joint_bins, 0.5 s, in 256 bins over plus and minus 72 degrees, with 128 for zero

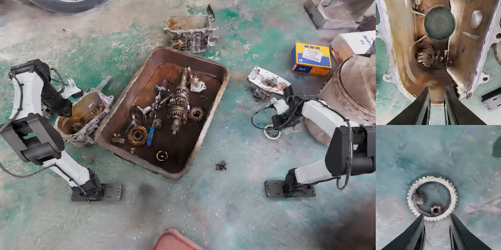R joints 2 85 52 -49 0 -15, 270 -392 67, 15 0 -99, 29 -96 4, 29. L joints 21 99 93 -84 0 57, 288 513 179, -1 0 -100, -58 -81 1, 19. Camera -170 23 928, 47 0 -88, -2 -100 0

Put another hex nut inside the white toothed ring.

175 121 124 121 129 173 77 128 128 128 128 128 128 45
